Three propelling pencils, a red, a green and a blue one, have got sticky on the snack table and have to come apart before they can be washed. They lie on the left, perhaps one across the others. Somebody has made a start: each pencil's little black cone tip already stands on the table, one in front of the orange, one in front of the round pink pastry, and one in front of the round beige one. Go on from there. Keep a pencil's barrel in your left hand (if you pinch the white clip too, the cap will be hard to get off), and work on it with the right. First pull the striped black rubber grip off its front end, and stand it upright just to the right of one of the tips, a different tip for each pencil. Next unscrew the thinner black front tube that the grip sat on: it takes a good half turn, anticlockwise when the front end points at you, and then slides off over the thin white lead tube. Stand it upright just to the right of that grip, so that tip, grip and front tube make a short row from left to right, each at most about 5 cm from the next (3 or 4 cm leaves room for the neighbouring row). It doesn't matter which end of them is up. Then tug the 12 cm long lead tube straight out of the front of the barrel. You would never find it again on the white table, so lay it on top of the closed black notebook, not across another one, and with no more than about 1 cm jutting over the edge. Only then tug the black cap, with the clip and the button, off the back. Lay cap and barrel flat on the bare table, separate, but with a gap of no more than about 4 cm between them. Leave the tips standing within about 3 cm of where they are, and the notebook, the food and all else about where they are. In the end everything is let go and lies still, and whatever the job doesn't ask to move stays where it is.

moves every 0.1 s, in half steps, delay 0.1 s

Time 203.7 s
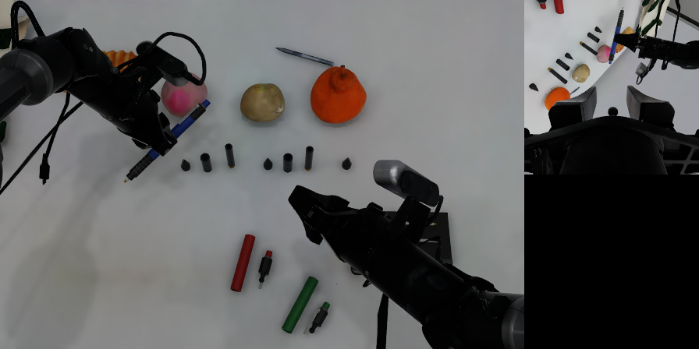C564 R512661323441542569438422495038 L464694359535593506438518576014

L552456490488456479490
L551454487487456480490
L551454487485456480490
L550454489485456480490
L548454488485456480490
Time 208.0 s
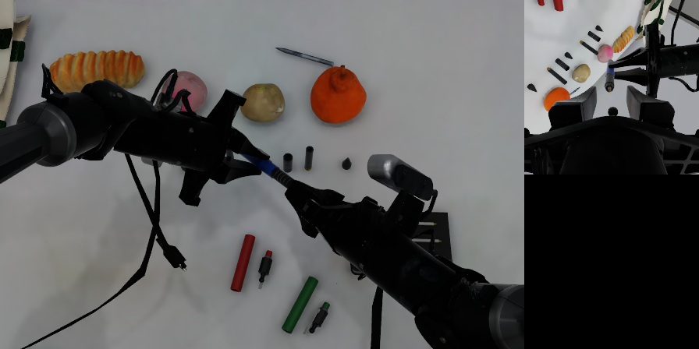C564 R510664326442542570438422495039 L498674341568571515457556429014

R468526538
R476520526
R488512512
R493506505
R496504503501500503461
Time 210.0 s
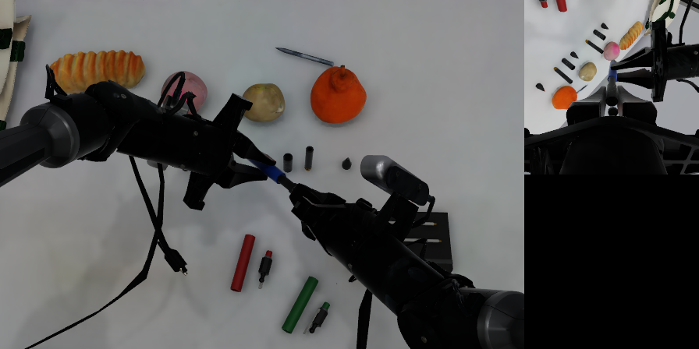C564 R511663325448546572435424502013 L500673338570571512456556430014

R520498476 L492504512
R519498478 L493504510
R518500477 L506500492
R517498479 L515498478495510497490
R517498479 L518498477495510497490
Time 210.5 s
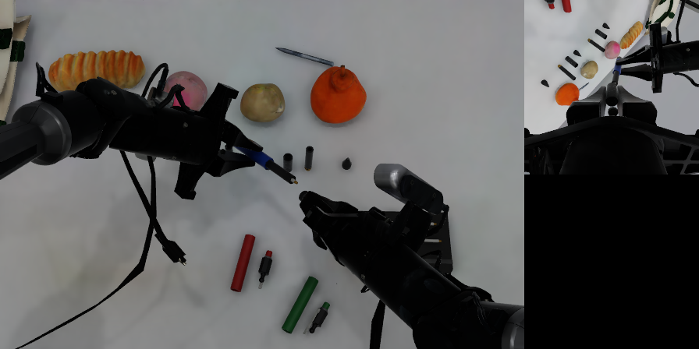C564 R513662322449546572435424503013 L495674344567572519459557429014

R515498483 L516498481495508497490
R511502486 L511500487496506498490
R508504488 L505502494
R507504490
R506504492
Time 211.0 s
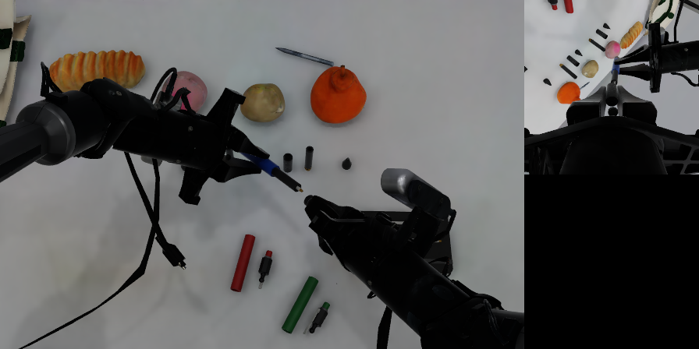C564 R515661320449546572435424503013 L498674341569571515457556429014

R506504492
R505504494
R504502497
hold
hold
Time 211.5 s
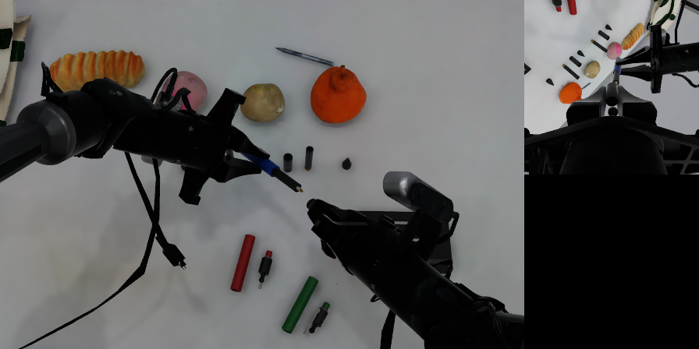C564 R515661319449548572434425503013 L498674341569571514457556429014

hold
R506494487497498501490 L483500512500494500490
R512488475494498499490 L466500524500490500490
R490504493484496497490 L443500539500482500490
R465522517475496492490 L426502551500478500490
R457526528475496492490 L433502543500480500490
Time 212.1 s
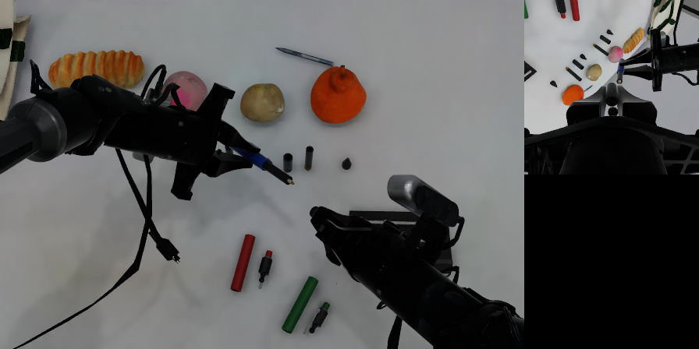C564 R515661317448552568434425506013 L493674344568571518460556427014

R455534543472496489490 L442500536500482500490
R459544553467496486490 L448500530500484500490
R467538546472496489490 L460500523500488500490
R477542551469498485490 L475500515500492500490
R486548560467500482490 L485500508
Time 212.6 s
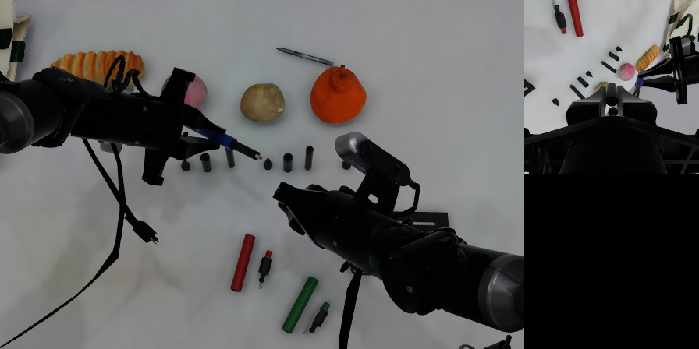C564 R507667325451568554428433518013 L483674351566571524468556423014

R493540552474500485490 L491500505
R506544552473502482490 L494500504
R516548559469504481490 L494500504
R517542553475504483490 L494500504
R530542552474506481490 L494500504
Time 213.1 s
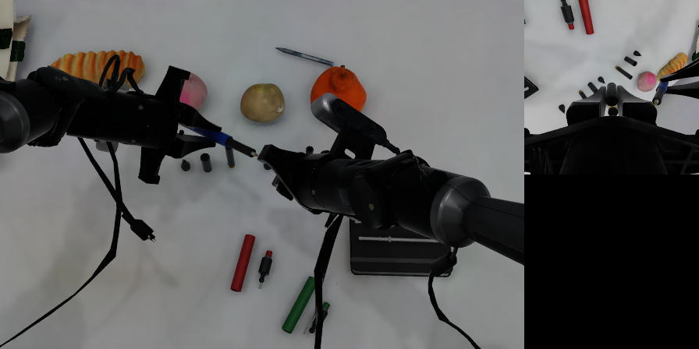C564 R506676336459583539421447530013 L482674351565571525469556423014

R541544553472508480490 L496500503
R540538550476508482490
R552538549475510479490
R559540548475510479490
R559536544476510480490
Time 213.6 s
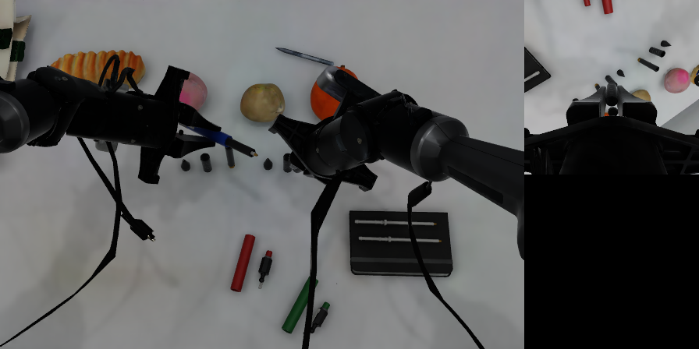C564 R513683345472592525416463541013 L482674351565571525469556423014

R567538541476512480490
R572538539476514477490
R573536538477514478490
R577542533477514478490
R579546529479516479490
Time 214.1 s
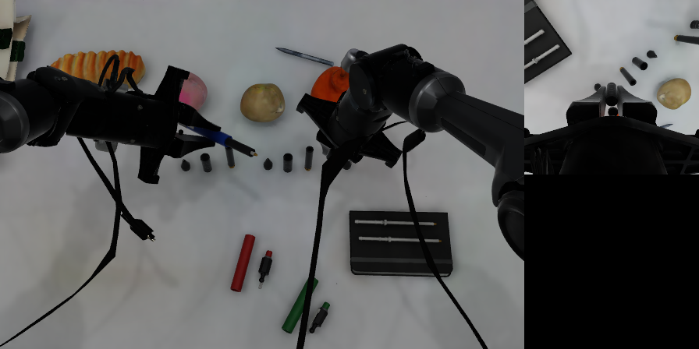C564 R525690353486598512415482550013 L482674351565571525469556423014

R580550528479516479490
R564562520484514483490
R548572515488510488490
R528554507493508492490
R515530505495506496490
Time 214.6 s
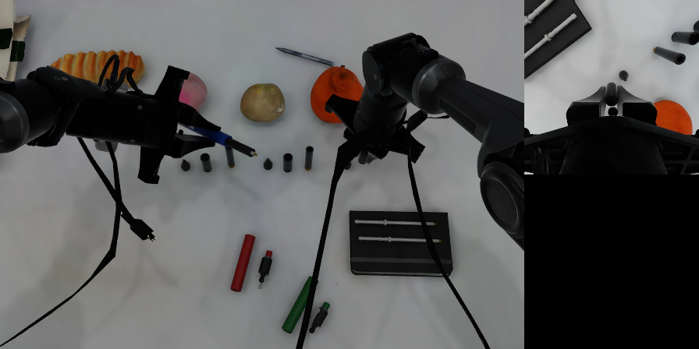C564 R536702357497600501418497557013 L482674351565571525469556423014

R509510509
R508500511
R507502508
R508504506
R508508506
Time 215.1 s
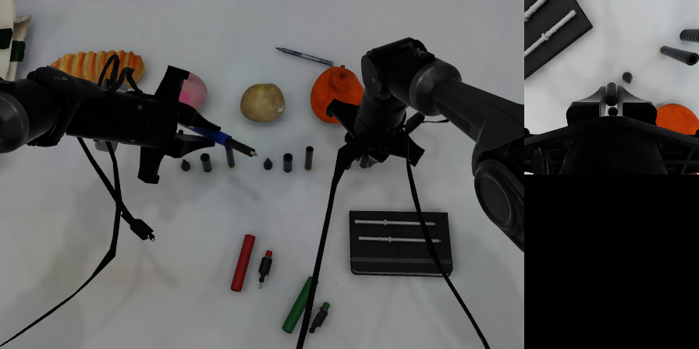C564 R537704357498600500418498558013 L482674351565571525469556423014

R505512503
R504516502
R502516501
R502512501
R499506502
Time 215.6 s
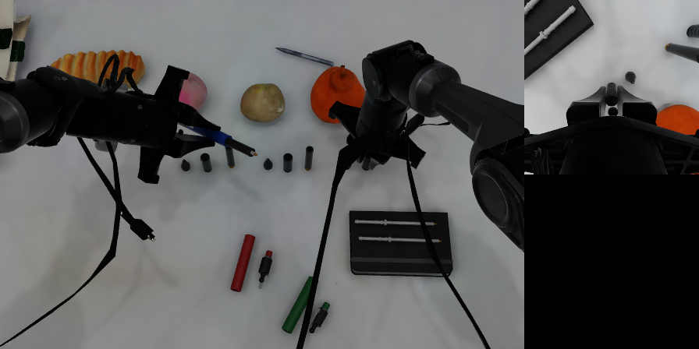C564 R538706357499600499419499558013 L482674351565571525469556423014

R499504502502500501514
R502504501502500501513
R502504501502500501510
R501504498
hold
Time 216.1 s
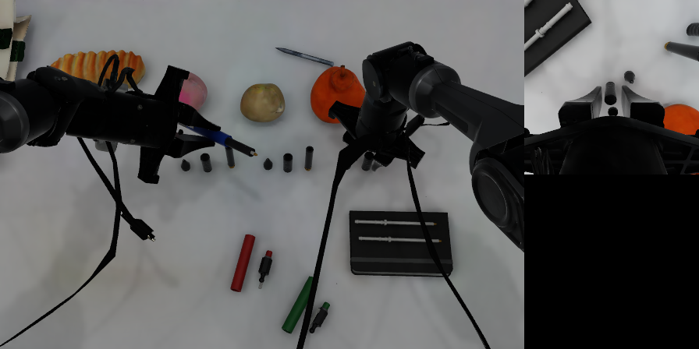C564 R538706358498600500419498559025 L482674351565571525469556423014

hold
R501474498
R500446500
R494420499502502501500
R486404497505502503500
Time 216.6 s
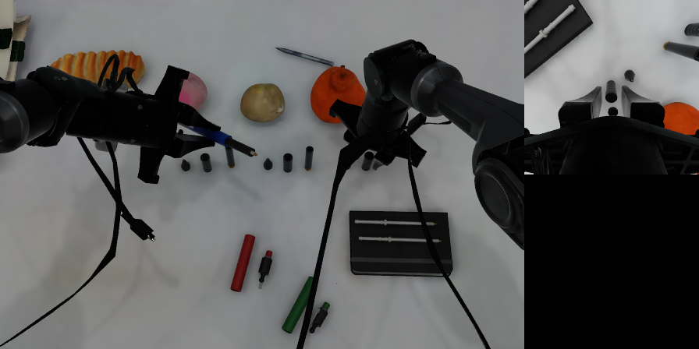C564 R538703357498600500419498559025 L482674351565571525469556423014

R487424500505502503500
R461440494514508511513
R438452486523514518513
R441466485521512517506
R432470485524514523500
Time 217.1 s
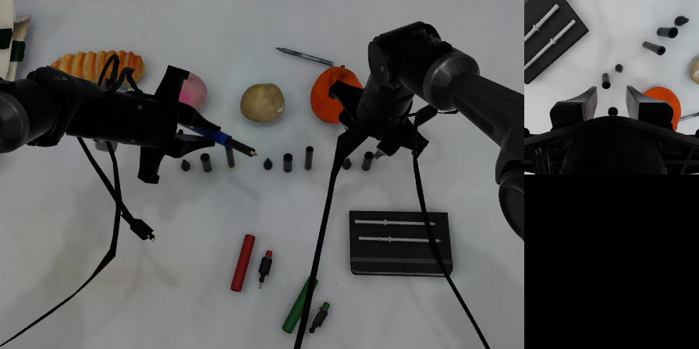C564 R534691356494599508423490563037 L482674351565571525469556423014

R426470478527516527500
R425468470529522532500
R424464468529524536500
R430460461530524539500
R437458461529524541500
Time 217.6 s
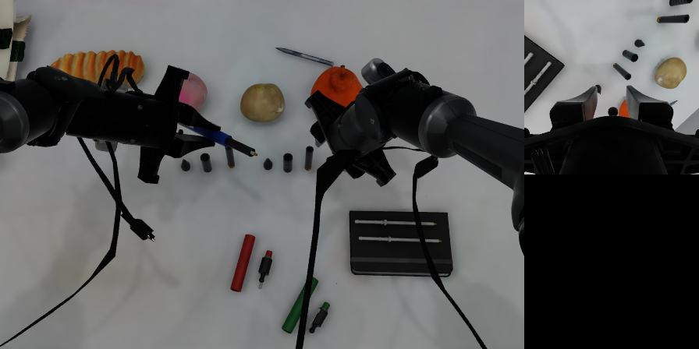C564 R522687350480594528435466568037 L482674351565571525469556423014

R446454456526522542500
R453452455526522544500
R464448451525522545500
R469446449523522544500
R479442447522520546500
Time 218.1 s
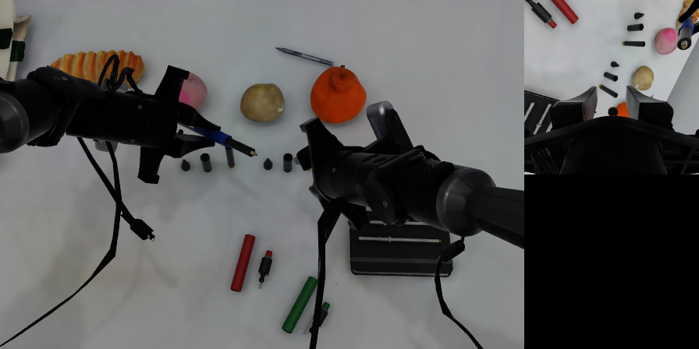C564 R513680339462580547458440568037 L482674351565571525469556423014

R486440447522518546500
R496438445521516548500 L519498489500504500490
R501436443521514548500 L536498480500510500490
R506442452517512544500 L551498469500514500490
R507448463516510536500 L559498462500518500490
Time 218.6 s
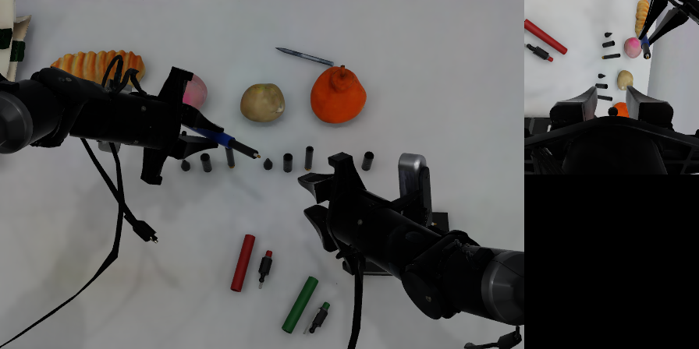C564 R513670327448559562487423562037 L484674350566572524467556424014

R506456474512508530500 L552498465500516500490
R503464479510506525500 L543498470500514500490
R501472485506504519500 L531498477500510500490
R495480496505502513500 L527498482500508500490
R492486503505502509500 L524498483500508500490
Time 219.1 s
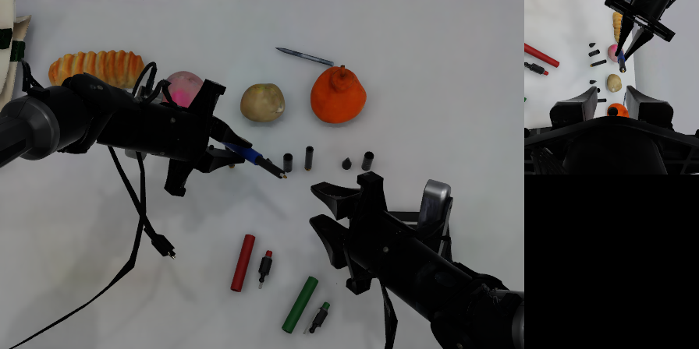C564 R515664322443546568504419558037 L492674345567571518461556427014

R488490506505502509500 L522498482500506500490
R488496506504500506500 L521498484500506500490
R488500506502500505500 L521498484500506500490
R488500506502500505500 L520498485500506500490
R487498505504500506500 L517496488
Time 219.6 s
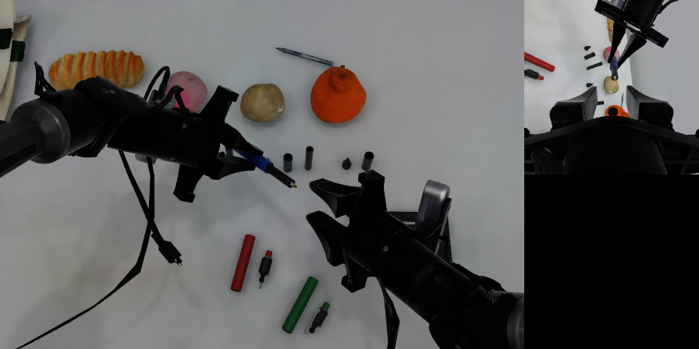C564 R514664323442543570508418557037 L496674342568572516458556428014

R487496505 L511498492
R488494501 L507498495
R490494502 L506498496
R491494500 L506498496
R491496500 L506498496
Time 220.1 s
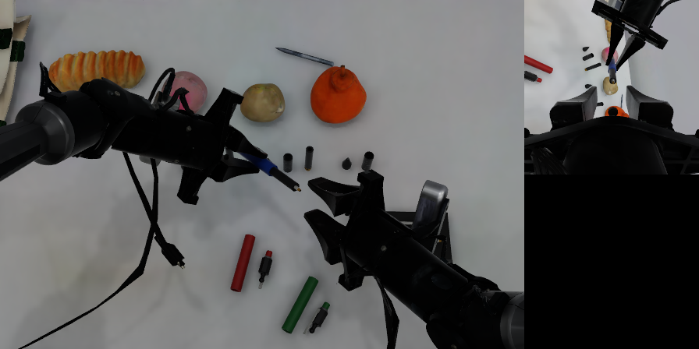C564 R514664324442541570510418556037 L497674341568572515457556429014

R493496501 L504498495
R495496502
R496496503
hold
hold
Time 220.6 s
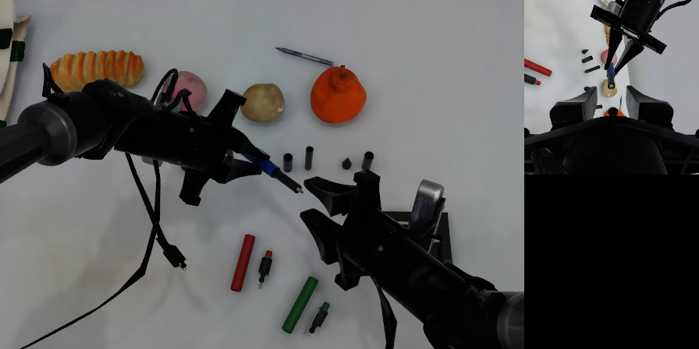C564 R513663324441540570510417555037 L498674341568572515457556429014

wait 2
R489510514496502500500
R477520529493502501500
R468526538493502501500
R469530541493502501500
R476526531
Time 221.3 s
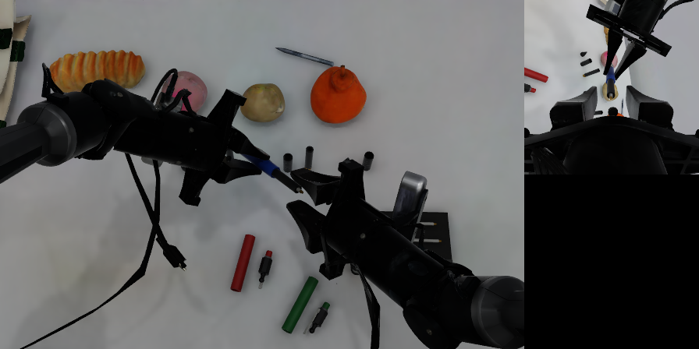C564 R508666328441541570512419557037 L498674341568572515457556429014

R485520522
R495512511
R499506506
R503502504499500497462
R504502502499500497462
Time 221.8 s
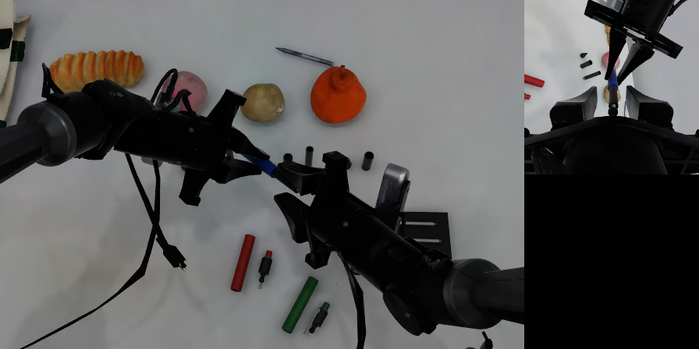C564 R505669332442542570512419558030 L498674341568572515457556429014

R504502502499500497477
R504504500499500497490
R504504500499500497490
R504504500499500497490
R504502500525482467490
R504502500551464436490
R503502499571452414490
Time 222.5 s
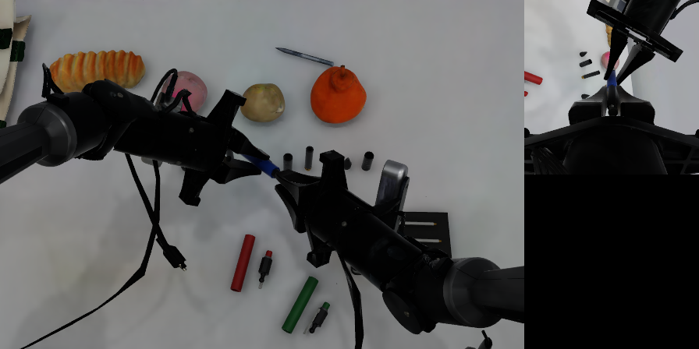C564 R505668332441542569502415553010 L498674341568572515457556429014

R504502500578448407490
R504502500580446403490
R504500500582444404490
R504500500582444404490
R503500499582444404490
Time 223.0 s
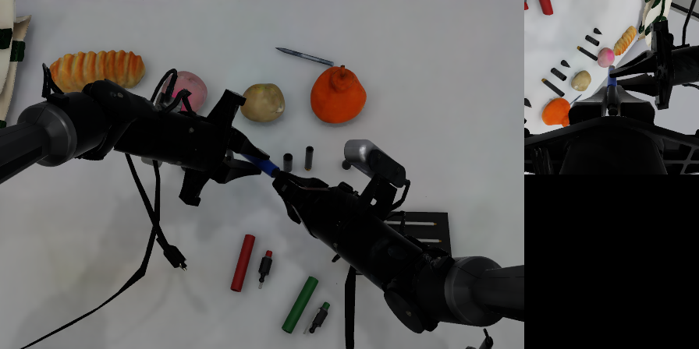C564 R505668332441543569436424493010 L498674341568572515457556429014

R503500499582446404490
R504500497582446404490
R504500497582444404490
R504500497582444404490
R504498497581444406490
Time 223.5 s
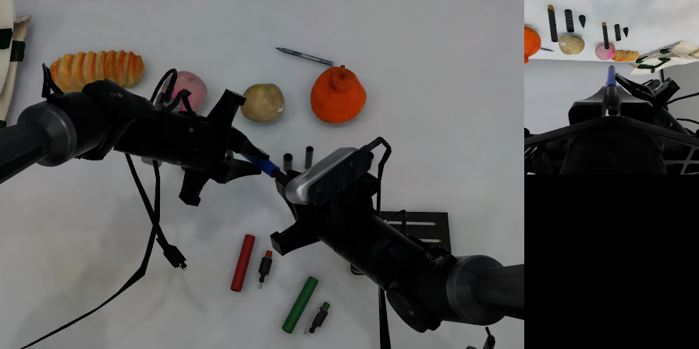C564 R505668332442543569423497437010 L497674341568572515457556429014

R502498496581444406490
R502500496579444405490
R502498496580444403490
R502500496580444403490
R502500496579444405490
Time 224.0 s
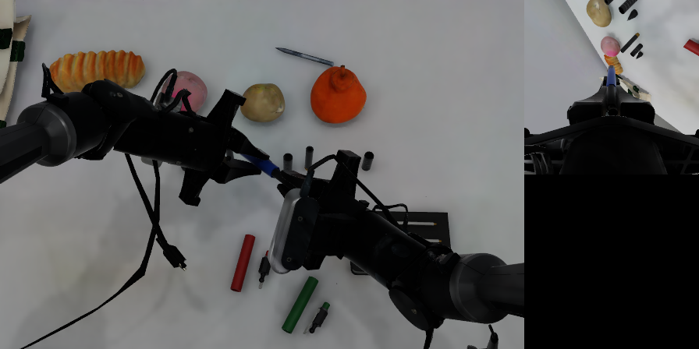C564 R505668332442543569477573436010 L497674341568572515457556429014

R502500496579446405490
R500500496579446405490
R511492483553464437490
R521486470526482468490
R531478459506496492490
